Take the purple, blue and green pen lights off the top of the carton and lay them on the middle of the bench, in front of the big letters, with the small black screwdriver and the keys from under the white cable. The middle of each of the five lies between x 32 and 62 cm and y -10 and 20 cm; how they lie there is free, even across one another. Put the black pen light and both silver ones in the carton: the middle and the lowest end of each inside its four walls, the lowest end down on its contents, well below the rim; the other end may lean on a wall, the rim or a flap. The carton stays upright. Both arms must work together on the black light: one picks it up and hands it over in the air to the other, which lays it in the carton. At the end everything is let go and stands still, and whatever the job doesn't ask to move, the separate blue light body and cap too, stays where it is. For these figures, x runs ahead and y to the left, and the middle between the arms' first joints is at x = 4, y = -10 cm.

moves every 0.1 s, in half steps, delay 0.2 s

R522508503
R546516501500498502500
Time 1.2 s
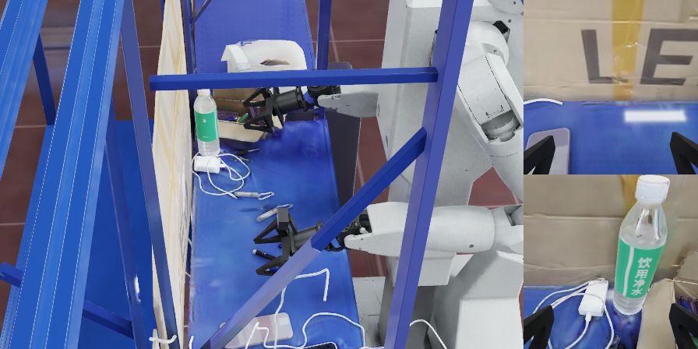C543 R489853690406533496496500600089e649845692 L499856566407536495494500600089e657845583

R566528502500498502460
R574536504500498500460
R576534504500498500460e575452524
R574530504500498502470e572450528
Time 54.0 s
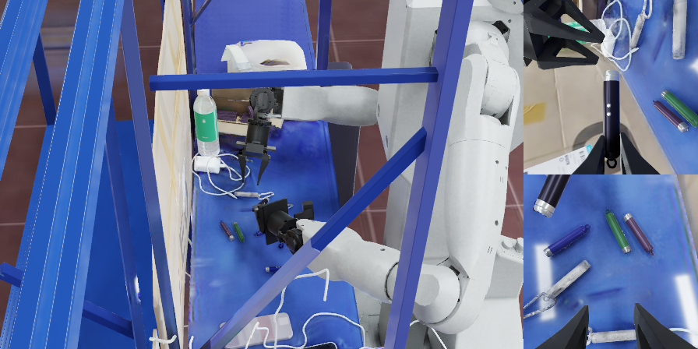C543 R494871642486581443401490510035e604855695 L498864613449534579510594467012e591804493

R524490529471516484500 L494506572504494504490
R518492543475518487500 L496508566504494502490
R511494523482510491500e523498515 L499504544
R514494505482506493500e519496525 L500506536502496502490
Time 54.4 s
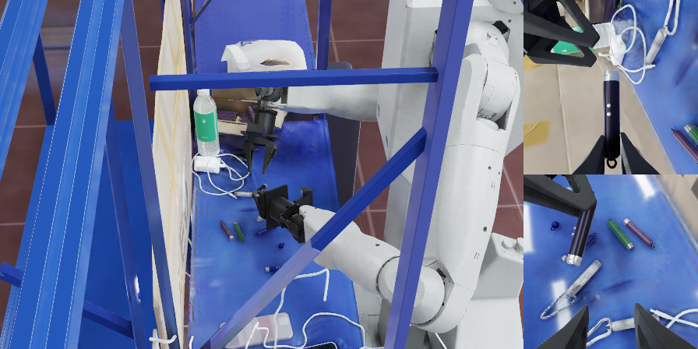C543 R498867652484567427403505525035e611855697 L498865628444530578508595469012e587814501

R514496509484506493500 L494508530
R506498528488510493500 L496508532500496500490
R509500517490508493500 L498502532502496502490e502526526
R508500504492504496500e510496527 L499500520e505520518
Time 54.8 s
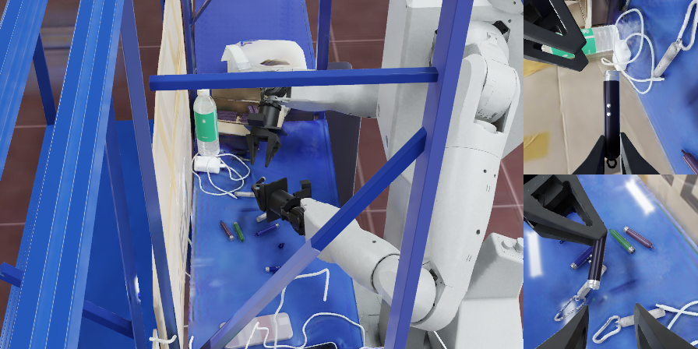C543 R500865655483558420405512530035e615854699 L497866635442528576508595470012e586820506

R508498498492502498500e508496533 L503506516
R508504508 L497504512
R503504514498504496500 L495502512
R502500506496504496500 L495500516502498502490
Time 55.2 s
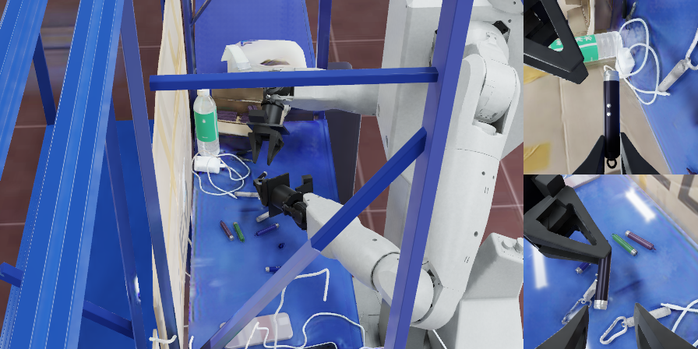C543 R501864654482553417406516531035e617854701 L498867640441527576507596472012e586823509

R504498504494502498500e507496516 L495500516
R504500504e507496524 L497502512
R504504506 L500500506
R502506504
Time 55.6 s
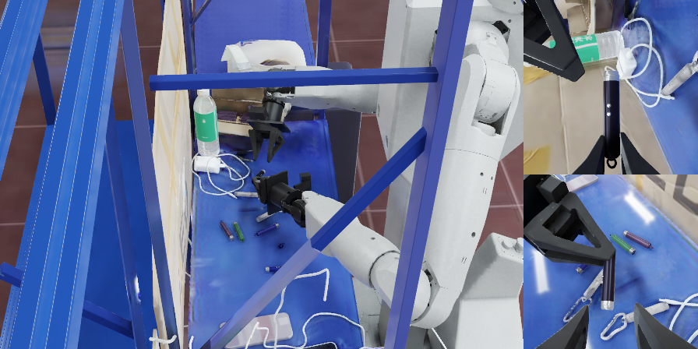C543 R501863656481551416407519532035e618853703 L497867643440527576507596472012e585825512

hold
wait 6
R499508488500504500500
R501518480
R503514480
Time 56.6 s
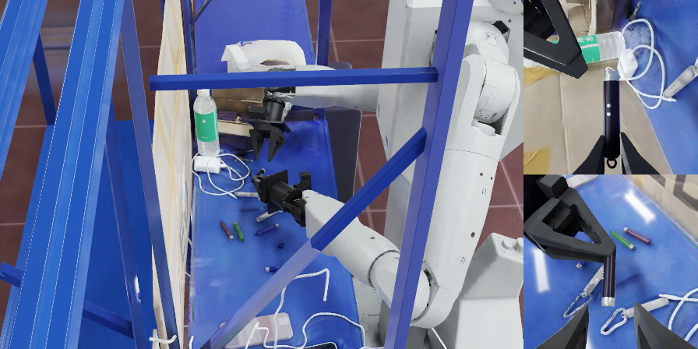C543 R501864658481552417407518533035e619853705 L497867643440526576507596472012e585825512

R503512480500500498500
R497508484
R495508486
R497508486
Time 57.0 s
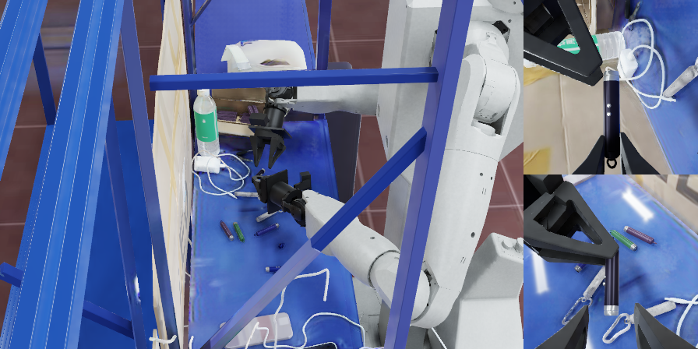C543 R502867654480553417408519535035e620853703 L497867643440526576507596472012e585825512

R497506486498502500500
R497506486
R497506484
R497504486
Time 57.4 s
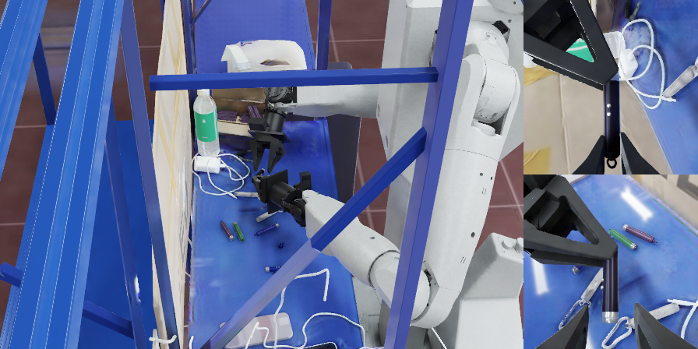C543 R501869652479553417409520536035e620853701 L497867643440526576507596472012e585825512

R496500494500500500465
R498498498500500502465
R498496498500500502480
R498496498500498500489
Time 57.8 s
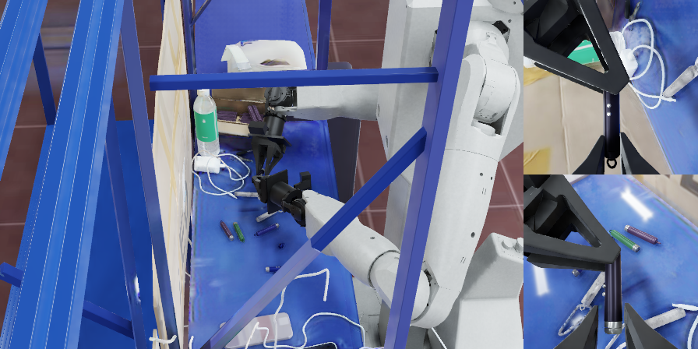C543 R501871651479552417409520536016e620854700 L497867643440526576507596472012e585825512

R498496498500498500489
R498496498500500502489
hold
hold
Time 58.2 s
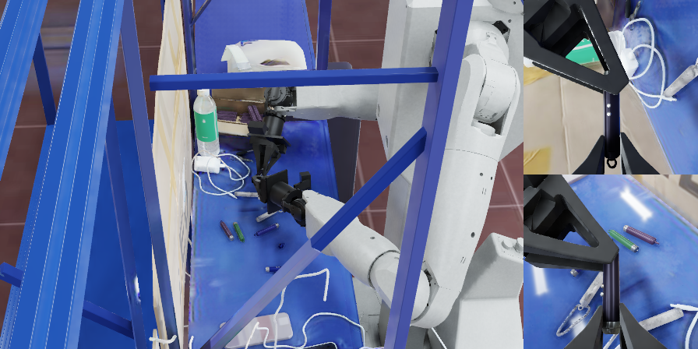C543 R501871651479553418409520536012e620854700 L497867643440526576507596472012e585825512

hold
hold
L498500500500498500527
L500500500500498500527
L500500502500500500521
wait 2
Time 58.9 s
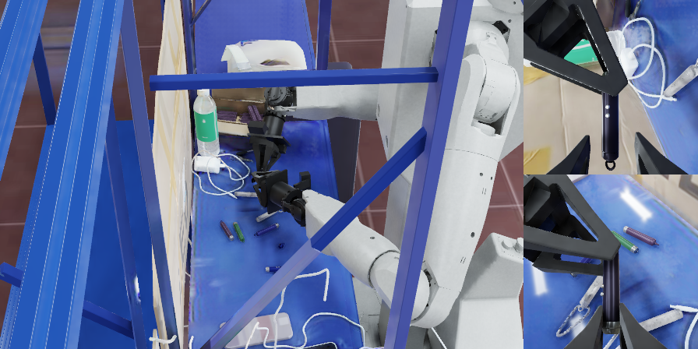C543 R501870650479553418409519536012e620854700 L497867643440526575507596472036e585825512

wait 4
L515494483
L528488466
R497502510502506500490 L537488446500498498500
R495500520506514502490 L536492434502496496500
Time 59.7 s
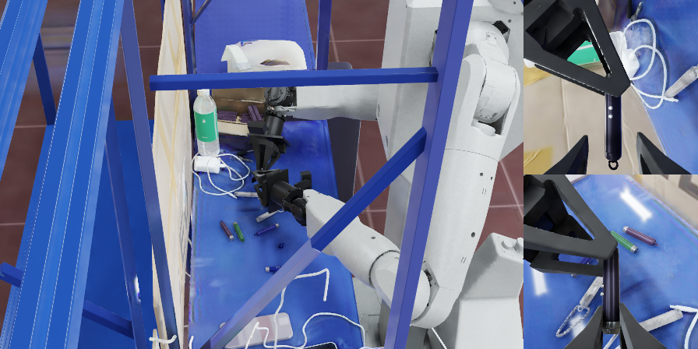C543 R501870650479553418409519536012e620854699 L498866642440526576507596473037e586824511

R494498532510524505490 L528492432511490489500
R498502542510532505490 L522492431517486483500
R499502544510534505490 L516496437519482481500
R500502540510534505490 L513500443521482479500
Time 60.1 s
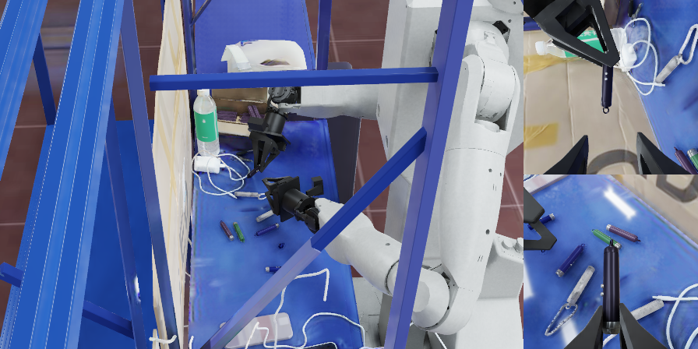C543 R499870655467555424413514548012e624853697 L504863631438524575512597479037e593818503

R498500540512532505490 L509500446523482479500
R498500540512532505490 L507500448521482479500
R501500522506520502490 L508504466511490487500
R501500518504518502490e524492497 L508502472511492489500
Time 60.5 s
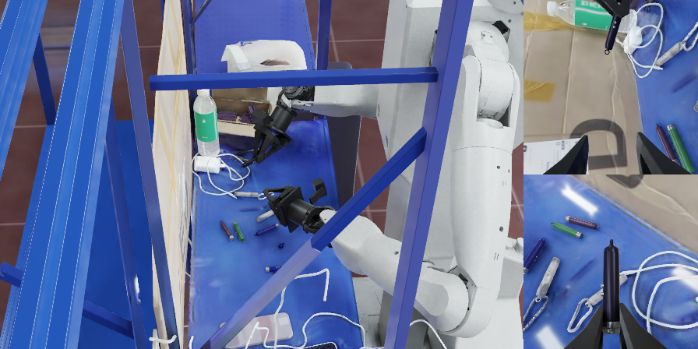C543 R497870663450559437425506566012e632852691 L505862622432521570526597495037e599814498

R496500526506520502490e524492503 L504496472515490487500e527492492
R498500530508520502490 L504496468515490487500e527492492
R503502516504510502490 L511506481508494492500
R503502512504510502490e514496505 L511508485506496492500
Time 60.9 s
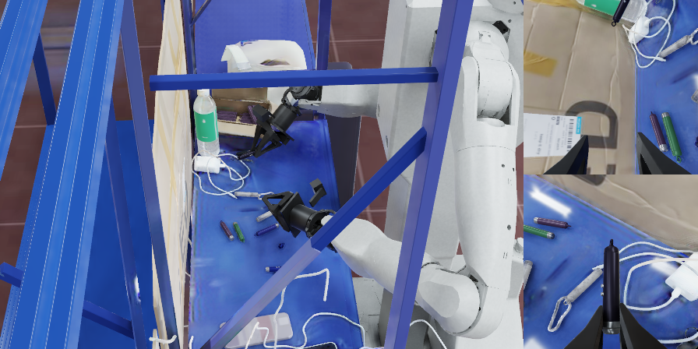C543 R496869669437560451438500578012e637850687 L505860615428520566535593510037e604812496

R501502514504512500490e513496511 L505502484508494492500
R501502518504512500490 L505500482508494492500
R501500514504510502490 L503498480506494492500
R499500516504510502490 L503498480508494492500
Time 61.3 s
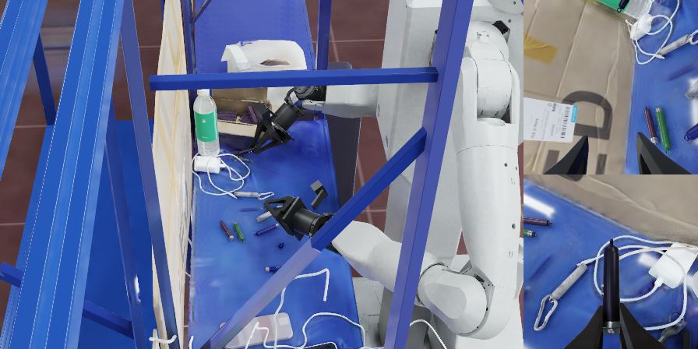C543 R495869673432560458445496584012e640849686 L506861612427521565540590517037e607811495

R499500512504510500490e510496507 L503498482508494494500
R500500508502506500490e507498512 L505500488
R504502502 L504502494
hold
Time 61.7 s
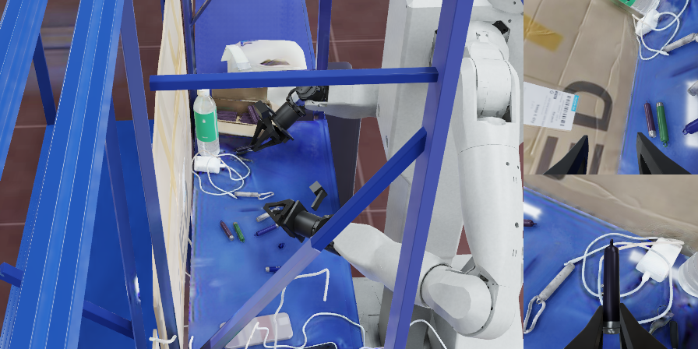C543 R495869675428560465452494587012e641849685 L506861609425520563543588523037e608810494

hold
hold
hold
hold
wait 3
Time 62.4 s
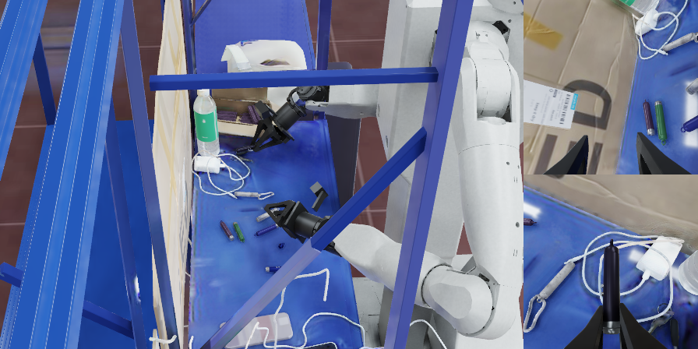C543 R495869675429561465452494587012e641849686 L507861609425520563543587523037e608810494

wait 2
R498498504e500500502
R493498514502506502490e500500506
R486496527504514502490e499500512
R484496541506522502490e499500518
R483496553506526502490e501500524
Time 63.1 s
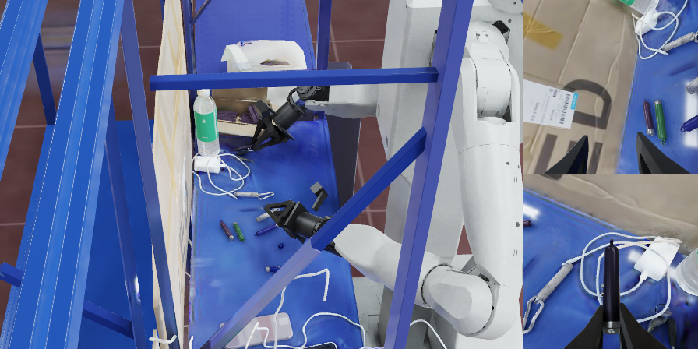C543 R494869677427560467454493589012e641849687 L507861609425520563543587523037e608809494

R482496563508530502490e500500528
R486498569510532503490e500500532
R492498574510534501490e500500534
R499500578512534497490e498498534
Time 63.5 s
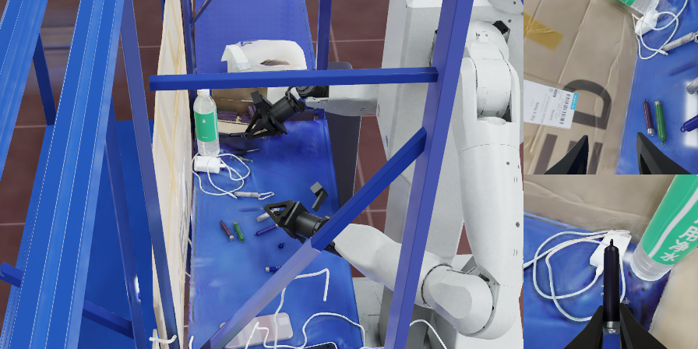C543 R490868689421559486474488596012e641849692 L507861609425520563543587523037e608809494

R505502580514534497490e498498536
R509498579514534497490e498498536
R516500575514532493490e498498536
R520500569517528491490e496498532
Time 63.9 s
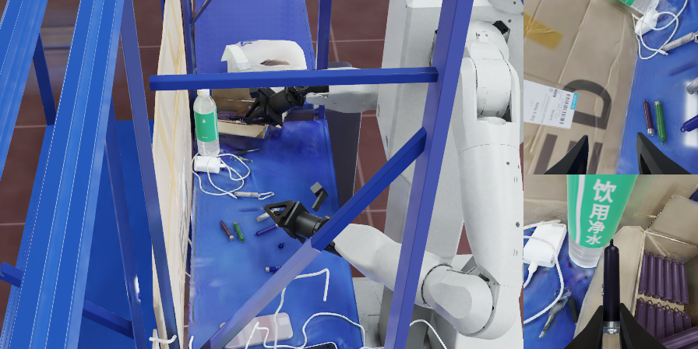C543 R490868706421560513500479598012e641848698 L507861609425520563543587523037e608809494

R518496561516524493490e496498530
R517494551512522495490e496498526
R516496541510516495490e497498522
R512496531510512497490e499498516
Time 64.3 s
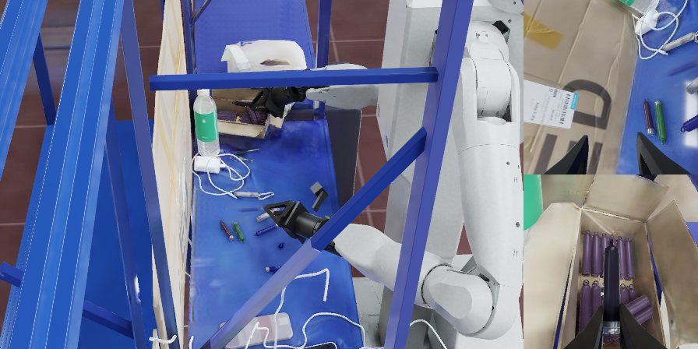C543 R495868720429561535519469593012e640848704 L507861609425520563543587523037e608809494

R507496518506508498490e499498510
R504498504e500500504
hold
hold
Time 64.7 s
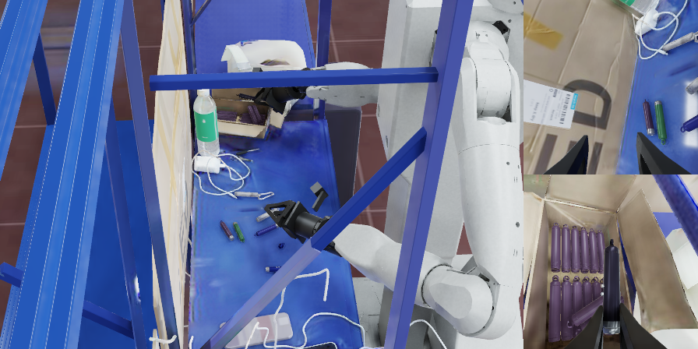C543 R497867726433560544526464589012e640847707 L507861609425520563543587523037e609809494

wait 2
R488514507500500498490 L501496482509494490500
R475526513498500496490 L502494464519486483500
R467536518498500496490 L505496454523482481500
R459530516498500498490 L509502454523484479500
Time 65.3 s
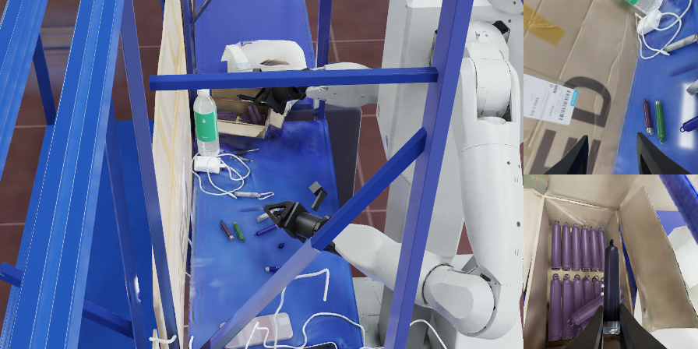C543 R496869726434562544525463590012e639848708 L506860607424520561546584529037e609808493

R459530518498500496490e458506528 L511502457523484479500
R459532518496500496490e458506532 L507498456521482481500
R460530526 L507498456521484479500
R461530520498500498490 L509498456523484479500
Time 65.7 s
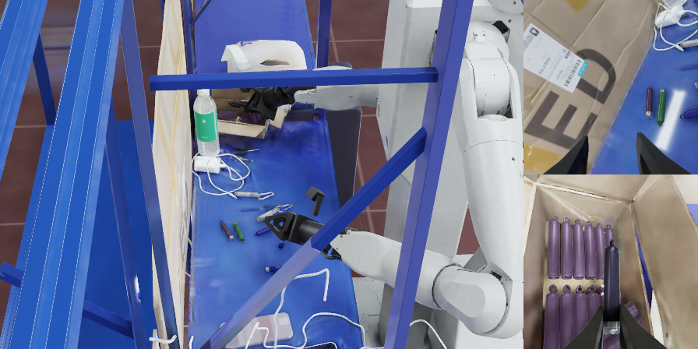C543 R491876728436565542524465591012e633849710 L507859598420521556551572547037e613804490

R465530514 L507496452523482481500
R467524512498500498490 L509498454523484479500
R479512511e479498525 L509500456521486479500
R492506504e490494527 L506498458519486483500
